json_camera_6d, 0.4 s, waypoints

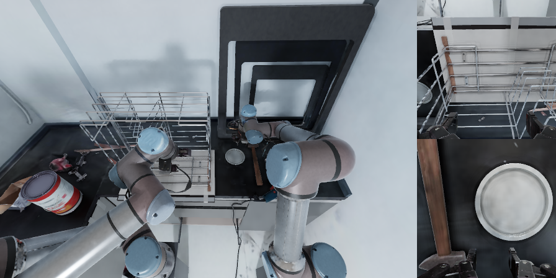R 215 30 1131, 4 56 83, -99 -8 10, 45. L -148 71 788, 4 21 98, -100 -1 4, 88. Camera 945, -2 -65 -76
{"right": {"position": [0.215, 0.030, 1.131], "rotation": [-0.125, 0.828, -0.547, -0.991, -0.082, 0.102], "gripper": 0.045}, "left": {"position": [-0.148, 0.071, 0.788], "rotation": [-0.018, 0.977, -0.214, -0.999, -0.010, 0.038], "gripper": 0.088}}

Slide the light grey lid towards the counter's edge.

{"right": {"position": [0.200, 0.021, 1.136], "rotation": [-0.141, 0.837, -0.529, -0.989, -0.093, 0.116], "gripper": 0.045}, "left": {"position": [-0.148, 0.071, 0.788], "rotation": [-0.018, 0.977, -0.214, -0.999, -0.010, 0.038], "gripper": 0.088}}
